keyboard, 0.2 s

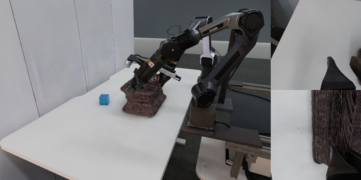R 143 375 942, -36 93 4, -86 -35 37, 13. L -26 289 660, -64 76 10, 14 -1 99, 36. Camera 505, -1 40 92, 100 1 0

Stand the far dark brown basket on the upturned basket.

R> x13 L> z4
